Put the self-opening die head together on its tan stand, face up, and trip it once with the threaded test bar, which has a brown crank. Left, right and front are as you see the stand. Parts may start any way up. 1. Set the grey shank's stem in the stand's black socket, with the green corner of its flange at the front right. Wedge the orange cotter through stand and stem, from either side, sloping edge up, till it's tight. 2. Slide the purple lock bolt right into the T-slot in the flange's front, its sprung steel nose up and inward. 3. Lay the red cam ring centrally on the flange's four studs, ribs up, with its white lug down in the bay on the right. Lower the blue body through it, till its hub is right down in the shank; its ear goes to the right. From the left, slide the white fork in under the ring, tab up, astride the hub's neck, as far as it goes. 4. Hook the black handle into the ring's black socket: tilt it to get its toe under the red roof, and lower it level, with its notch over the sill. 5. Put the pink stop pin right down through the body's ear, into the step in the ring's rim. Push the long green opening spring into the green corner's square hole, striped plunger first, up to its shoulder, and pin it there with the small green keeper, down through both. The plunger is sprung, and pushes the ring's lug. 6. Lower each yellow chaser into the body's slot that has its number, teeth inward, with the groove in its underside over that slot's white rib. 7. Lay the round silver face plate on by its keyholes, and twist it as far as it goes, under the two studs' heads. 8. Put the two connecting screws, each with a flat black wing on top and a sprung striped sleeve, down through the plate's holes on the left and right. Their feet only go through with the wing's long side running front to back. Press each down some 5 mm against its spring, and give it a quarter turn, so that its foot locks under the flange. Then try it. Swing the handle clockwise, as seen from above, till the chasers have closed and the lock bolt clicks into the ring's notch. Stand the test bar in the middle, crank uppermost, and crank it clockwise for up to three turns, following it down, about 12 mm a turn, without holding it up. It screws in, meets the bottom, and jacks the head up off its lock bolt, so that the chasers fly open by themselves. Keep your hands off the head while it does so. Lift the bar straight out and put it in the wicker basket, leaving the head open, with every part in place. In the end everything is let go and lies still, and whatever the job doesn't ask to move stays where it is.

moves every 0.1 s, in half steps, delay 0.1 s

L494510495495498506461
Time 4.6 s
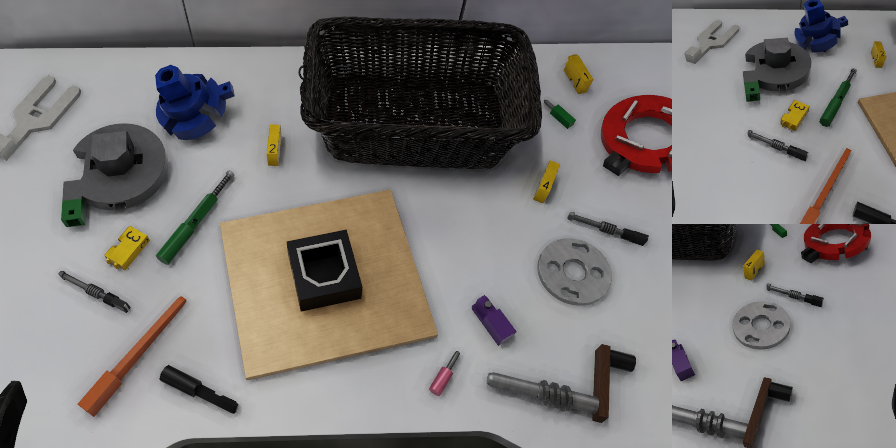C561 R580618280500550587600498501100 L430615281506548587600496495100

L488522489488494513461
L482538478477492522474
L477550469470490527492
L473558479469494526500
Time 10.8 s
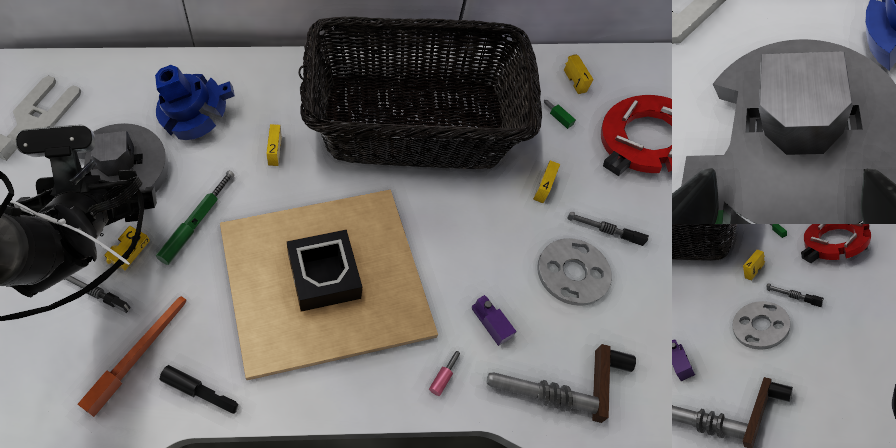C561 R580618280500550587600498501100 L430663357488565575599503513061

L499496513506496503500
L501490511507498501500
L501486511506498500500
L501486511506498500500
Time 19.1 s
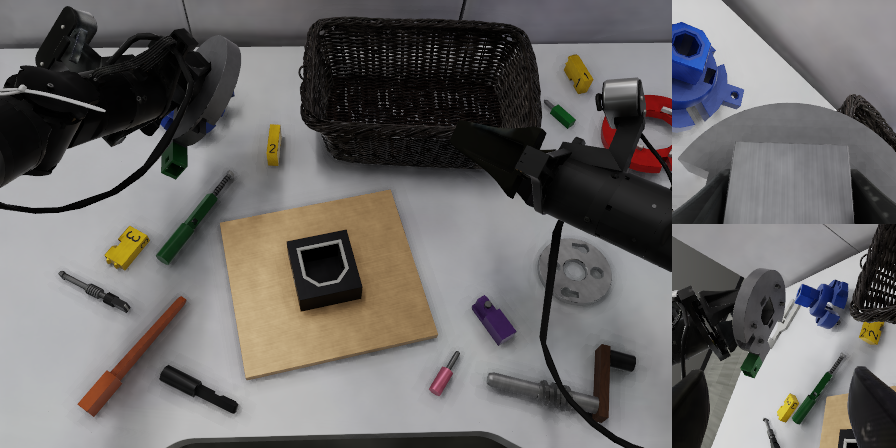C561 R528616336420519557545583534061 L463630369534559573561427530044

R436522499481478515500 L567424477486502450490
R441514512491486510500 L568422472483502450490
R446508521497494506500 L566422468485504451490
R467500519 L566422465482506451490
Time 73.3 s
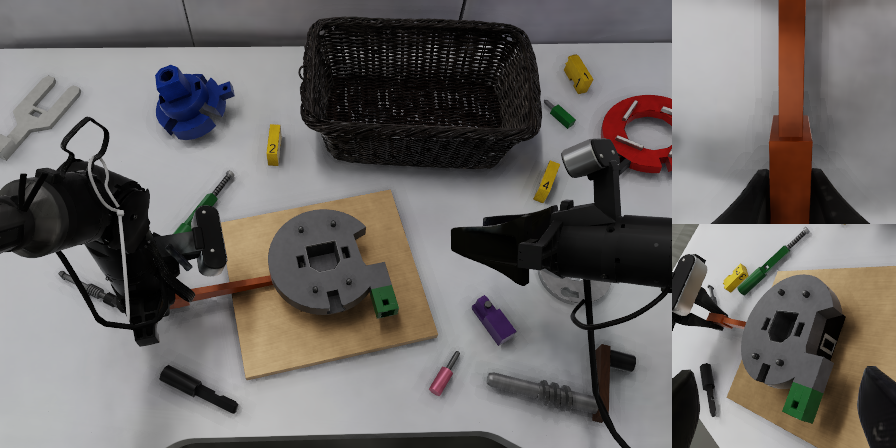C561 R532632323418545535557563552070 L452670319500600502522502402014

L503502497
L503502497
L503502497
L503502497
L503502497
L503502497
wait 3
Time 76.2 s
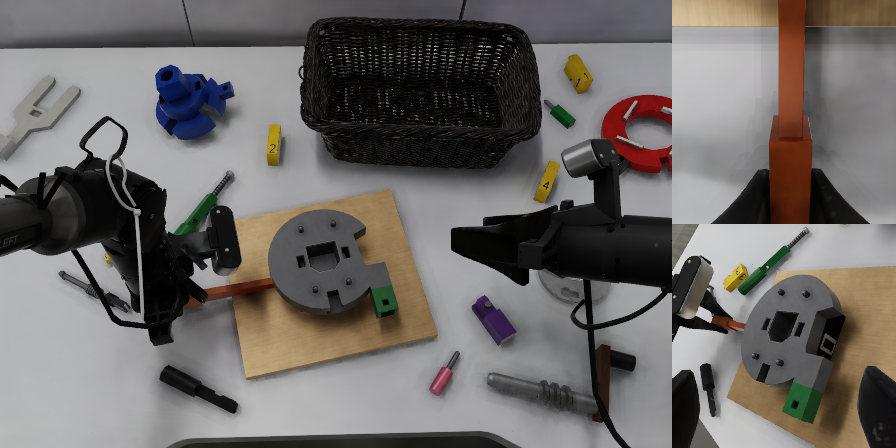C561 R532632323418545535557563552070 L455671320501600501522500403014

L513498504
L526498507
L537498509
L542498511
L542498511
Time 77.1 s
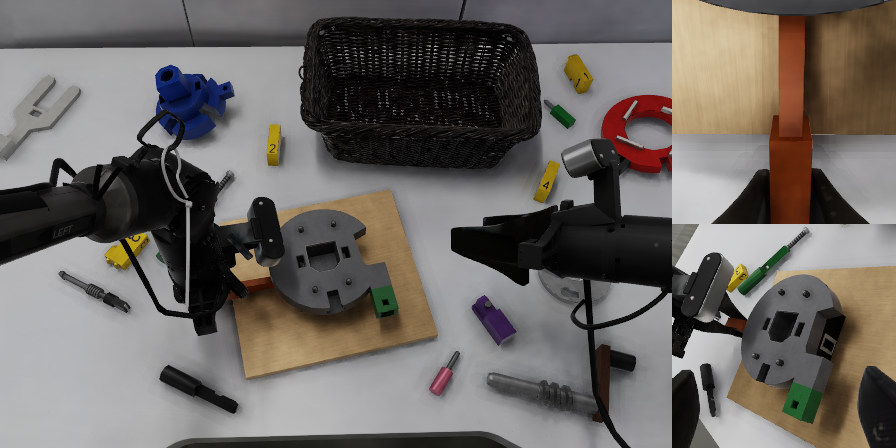C561 R532632323418545535557563552070 L467671323500600500522500402013

L536498511
L523498507
L517498508
L516498506
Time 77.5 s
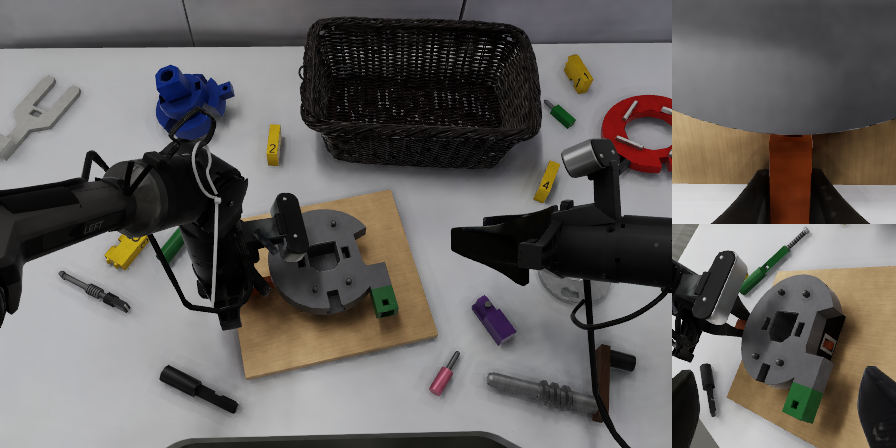C561 R532632323418545535557563552070 L472671324500600500522500403014

L512498505
L513500506
L517500508
L519498509
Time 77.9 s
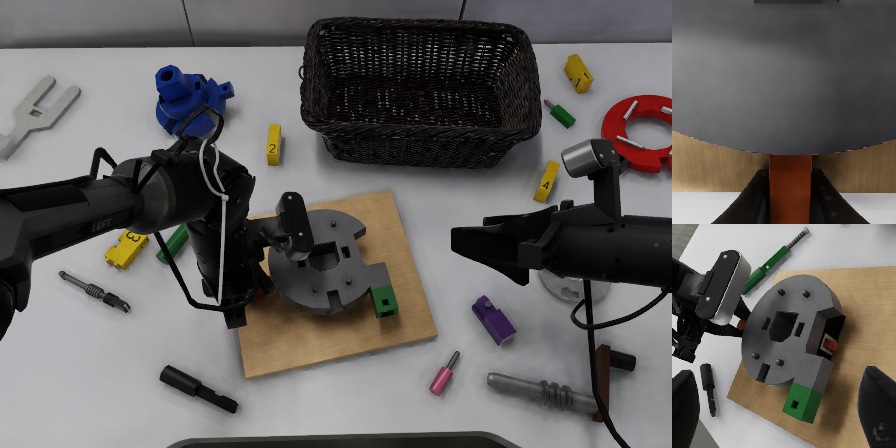C561 R532632323418545535557563552070 L473671324499600498523499403014

L522498509
L526498510
L526498510506500497490
L526498510507500495490
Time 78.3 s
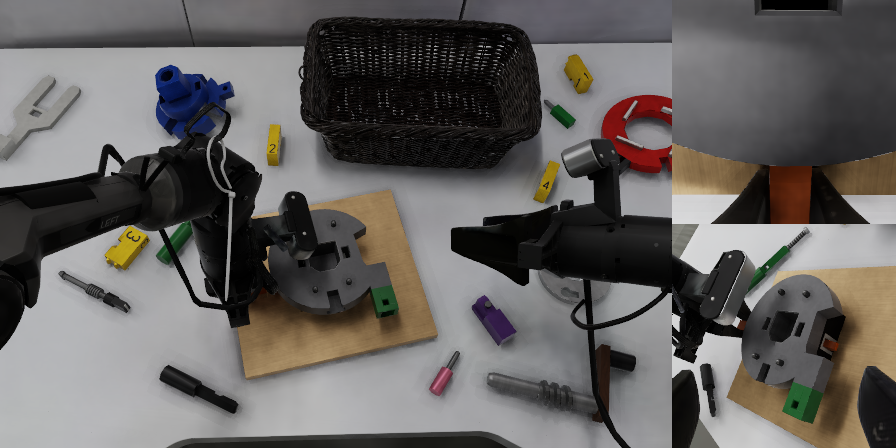C561 R532632323418545535557563552070 L473671324497600497523498403014

L525498511505500494490
L523498510505500494490
L523498510505500494490
L523498510505500494490
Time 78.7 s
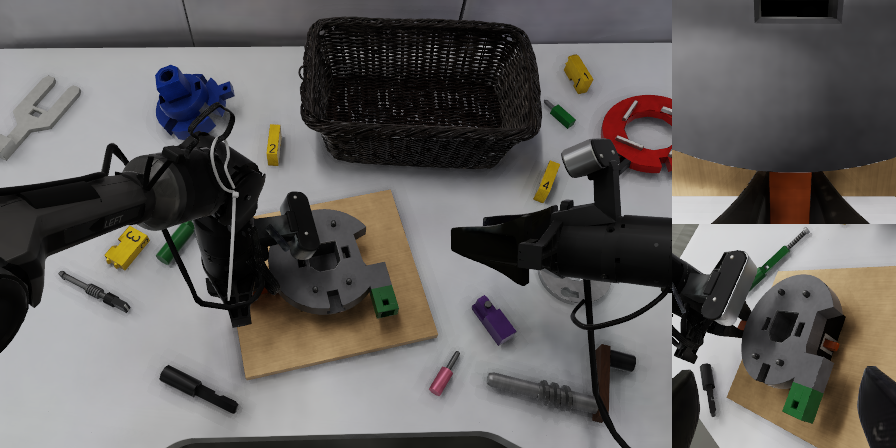C561 R532632323418545535557563552070 L473671324497600497523498403014

L523498510507500493490
L523498510507500493490
L523498510507500493490
L523498510507500493490
L523498510507500493490
L523498510507500493490
L523498510505500494490
L522498509505500494490
L520498510505500494490
L520498510505500494490
L520498510505500494490
L520498510505500494490
L520498510505500494490
L520498510505500494490
L520498510505500494490
L520498510505500494490
L515498511508502494490
L509498511508502494490
L505498510508502494490
L505498510507502493490
L503496508505500494490
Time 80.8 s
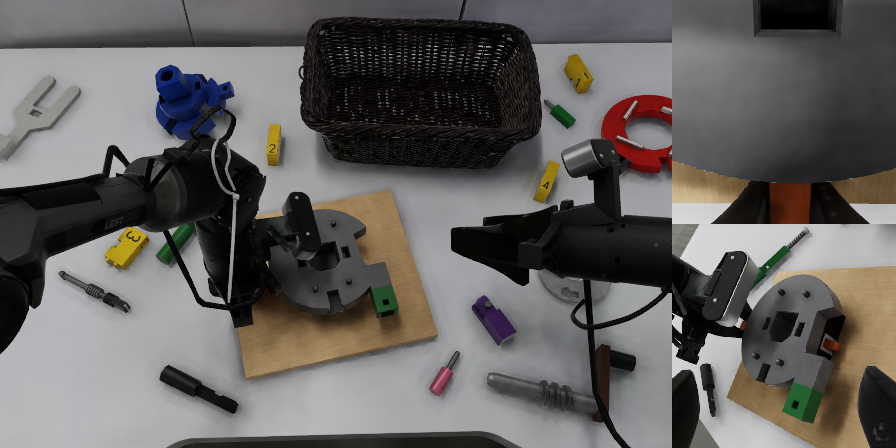C561 R532632323418545535557563552070 L474671324498600498523499403014

L503496508504502496490
L502496507
L502496507
L502496507504500496490
L502496507504500496490
L502496507
L502496507
L502496507
L502496507
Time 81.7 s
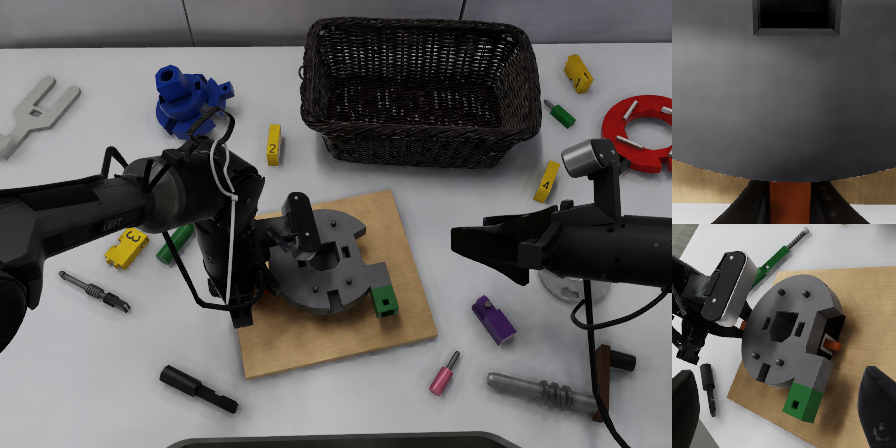C561 R532632323418545535557563552070 L474671324499600499523499403014

L502498507
L502498507
L502498507
L502498507
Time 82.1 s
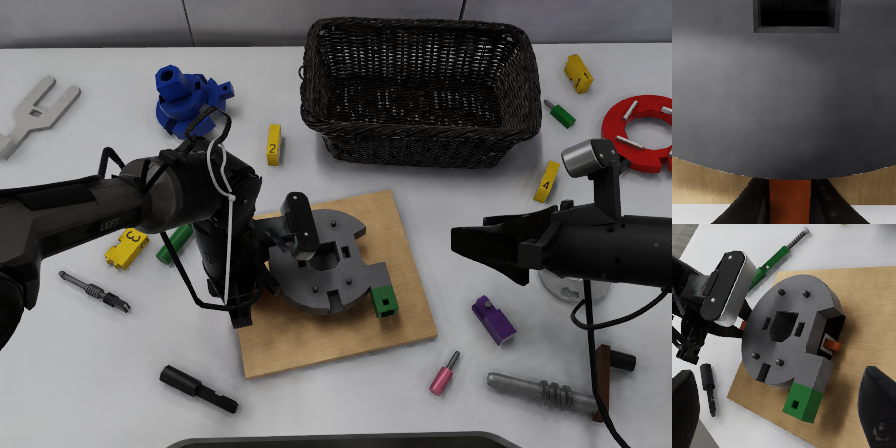C561 R532632323418545535557563552070 L474671324499600499523499403014

R492508490493494496490 L502496507503500500527
R488518481488490492490 L502498507503500500527
R484532467478484486494 L499484501501500501521
R482544454472480480500 L487474488495500506500
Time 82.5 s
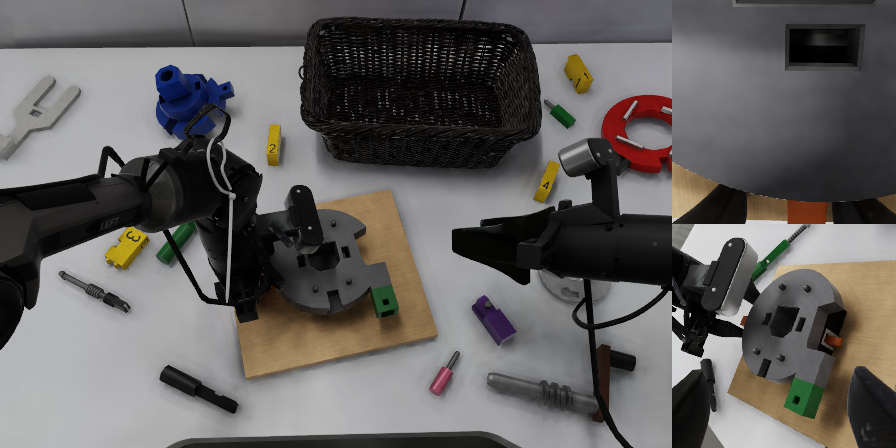C561 R531633321418548530557564552061 L476670327503600503523503403038

R488554451469478472500 L482456478489498506500
R493560448467478468500 L479442470486496506500
R503562452468480463500 L469456451476488500500
R509562454470482462500 L460472437469480496500
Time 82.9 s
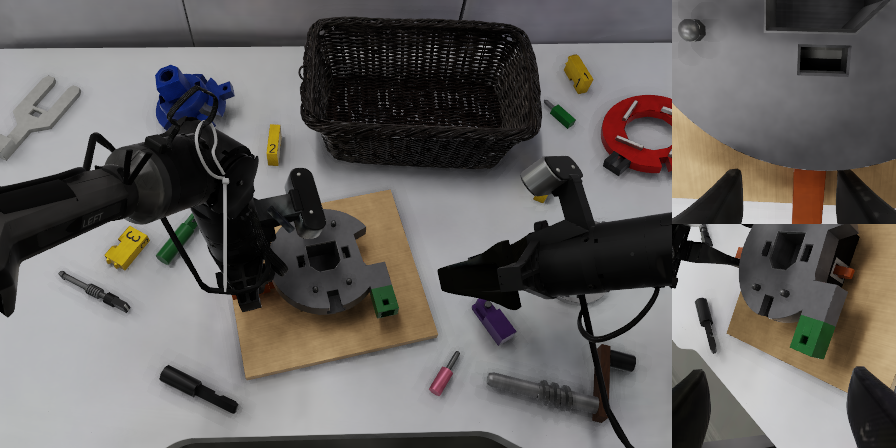C561 R530640312424564511560563549060 L477662326507600503526501403039

R516560461472484459500 L458490427464474489500
R522558466477486457500 L458500421461470486500
R530556473479488454500 L466502421461470484500
R534554477483490453500 L473500422459470482500
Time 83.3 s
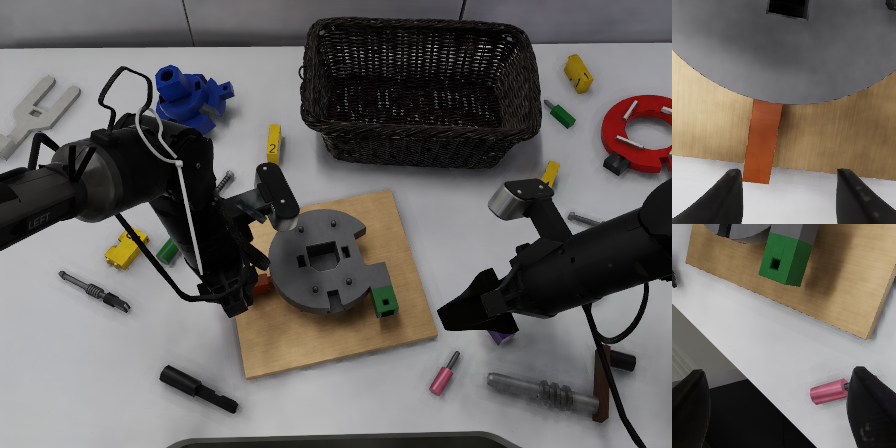C561 R533648307439579496569556547060 L474660319520598492542485410039

R539550487488492451500 L479494425462472479500
R542546495492494449500 L484490429463472478500
R544540508497496449500 L488488433465470476500
R545534516503498449500 L492486434466470475500
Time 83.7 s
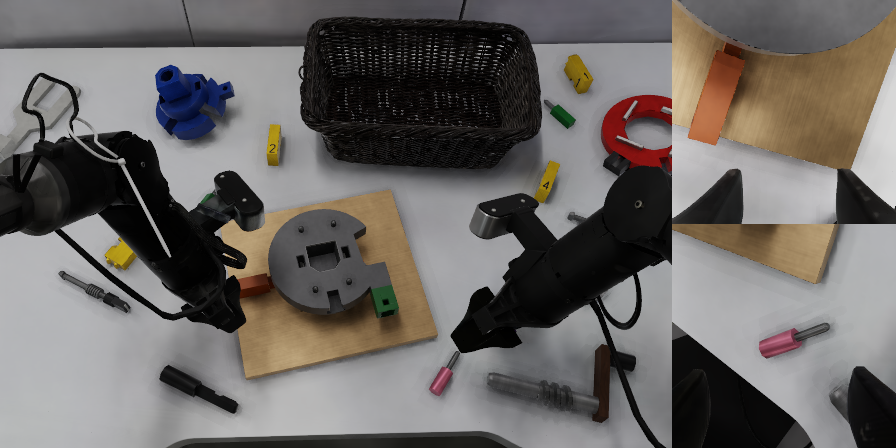C561 R539654305462592489579539548060 L473658312536592486555467423039

R544528523507500450500 L495482439467470473500
R541522529512500454500 L500478443469472472500
R534516534515502460500 L502476450472472472500
R529512534515502465500 L505474453473470470500
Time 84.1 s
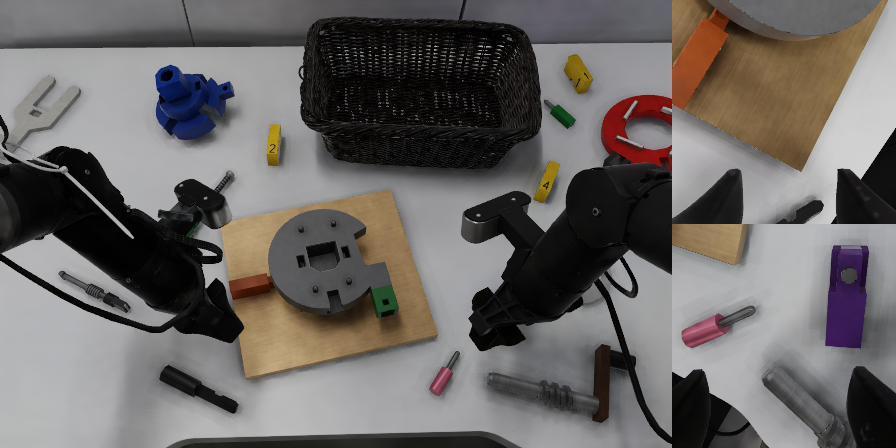C561 R545657308486599493585516549060 L473655308553584487563451440039

R520510532514502472500 L506472457474470469500
R517508529513500477500 L505472462476470467500
R508506521509500487500 L505470467478470467500
R504506514507500493500 L506468473481470467500
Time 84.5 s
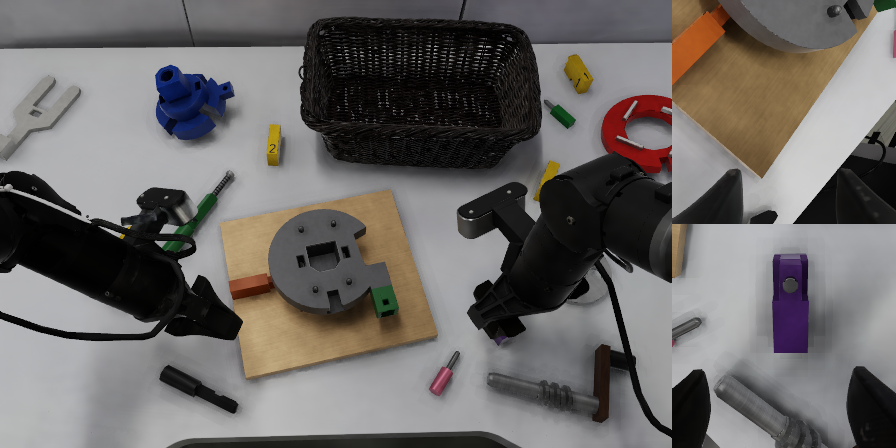C561 R548657312499600499587502550060 L473652307567574496566438459039

R500506508 L506466478483470465500
R499506507 L506466481484470467500
R497506506 L503466484485470465500
R497506506 L501464487488468465500
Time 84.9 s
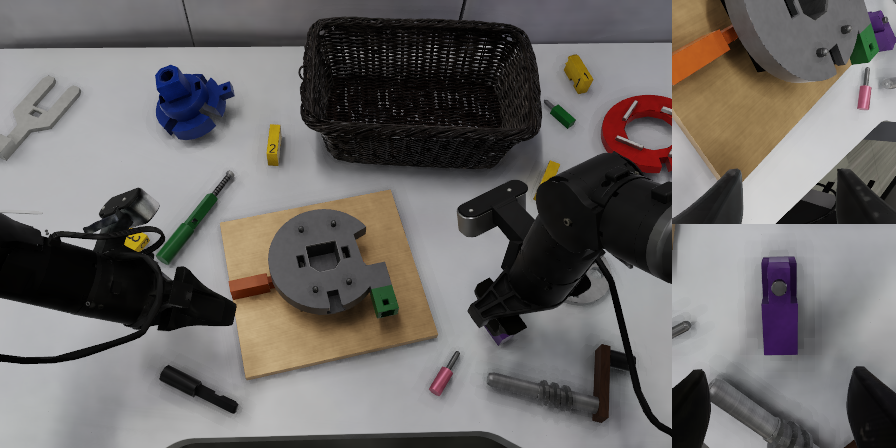C561 R549657312499600499587501550060 L472648309576564510564427477039

R497506506 L498466490490470467500
R497506506 L500468492493474469500
R497506506 L504472487494484473500
R497506506 L505476486496490478500
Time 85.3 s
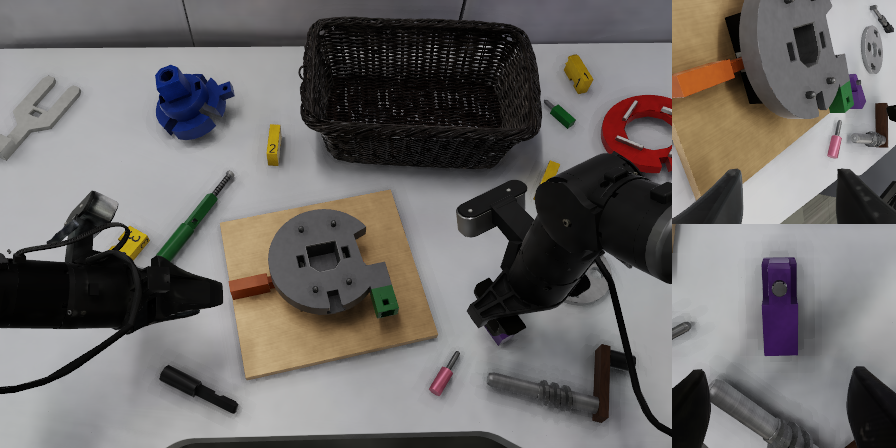C561 R548657312500600500587500550060 L470644312579555528558419492039

R499504504 L505476486498492479500
L505478486498492479500
L505478486498492479500
L505478486498494479500
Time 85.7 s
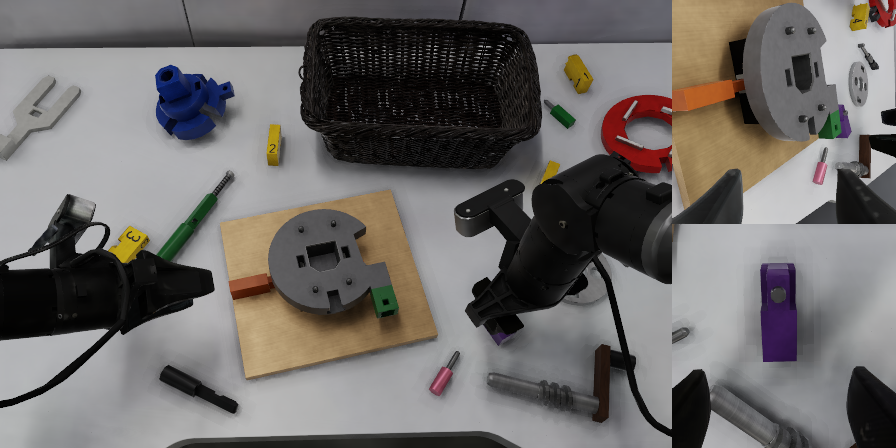C561 R548658313500600501587500550060 L468643313578551535555417498039

L510480482499500483500
L514482478499506486500
L519484476498510487500
L519486476497510489500
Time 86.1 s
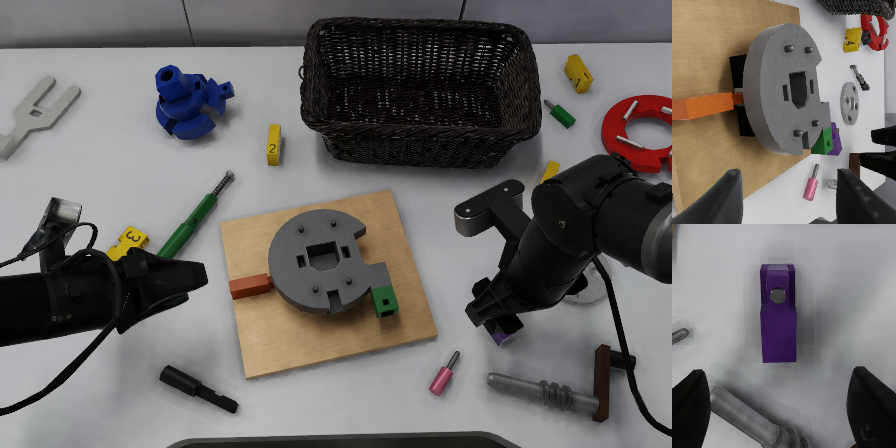C561 R548658313500600501587500550060 L467642314578549539553415500039

L519488476497510489500
L517488475497510489500
L516488477497510489500
L517488475497512489500
L519488476497512489500
L519488476497512489500
L519488476497512489500
L519488476497512489500
L517488475497510489500
L514490478498510490500
L510494482498508493500
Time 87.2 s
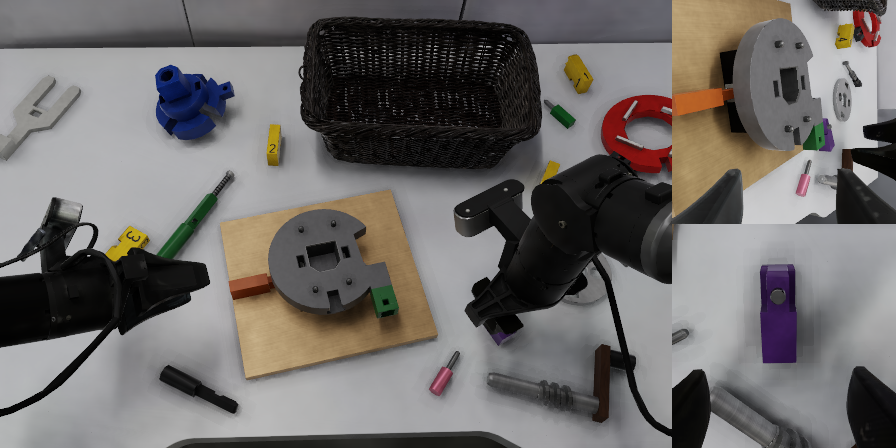C561 R548658313500600501587500550060 L468641313580547538551414499039

L509496484498506496500
L509498484498506496500
L508498485498506496500
L508498485498506496500
L509496487498506496500
L509496487498506496500
L509498487498506496500
L508496485498506496500
L506496487498506496500
L508496488498506496500
R501524499497500500476 L509496487498506496500
